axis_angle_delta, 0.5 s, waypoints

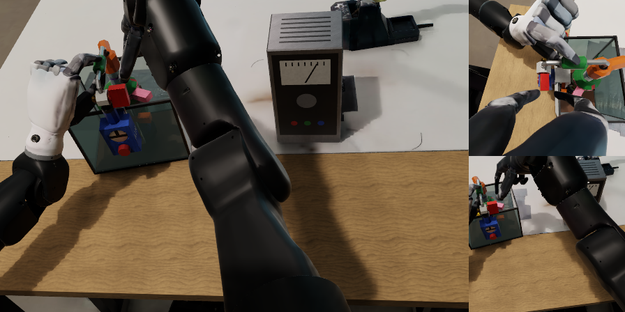R 525 154 246, -19 58 -79, 96 28 -3, 17, tips -19 79 180, -21 124 189, -26 87 129, -44 91 126, -64 96 121. L 548 205 242, 86 -51 -8, 2 -12 99, 17, tips 11 100 157, 9 149 162, 19 114 109, 37 109 105, 54 114 103. Camera 12 -189 710, 60 23 -76, 19 -97 -14

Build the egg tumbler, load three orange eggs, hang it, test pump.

right rotation: 0.11 -0.52 -0.85 0.2; gripper: 2.2; thumb: 0.0 0.1 0.0; index: 0.0 -0.1 0.0
left position: -0.1 -0.1 -0.3; rotation: -0.04 0.90 -0.43 0.8; gripper: 5.2; thumb: -0.1 -0.9 0.1; index: 0.0 1.4 0.2; ring: 0.0 0.0 0.0
